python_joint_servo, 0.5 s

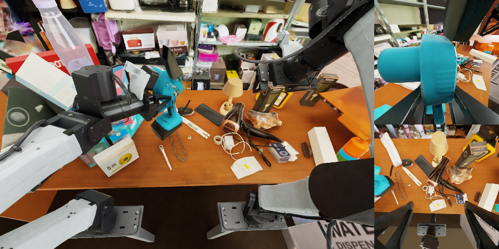R joints -12 77 98 -84 -7 -12, 273 -271 319, 46 2 -89, 3 -100 -1, 98. L joints -19 53 39 -1 28 9, 286 50 283, 65 -72 -24, -74 -67 -3, 36. Camera -79 0 573, 65 -5 -76, -4 -100 3
right.servo_j([-0.211, 1.342, 1.711, -1.474, -0.118, -0.216])
right.gripper.move(0.098)
left.servo_j([-0.323, 0.933, 0.683, -0.024, 0.489, 0.166])
left.gripper.move(0.036)

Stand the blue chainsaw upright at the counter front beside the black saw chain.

left.servo_j([-0.245, 0.802, 0.541, -0.137, 0.638, 0.229])
left.gripper.move(0.000)
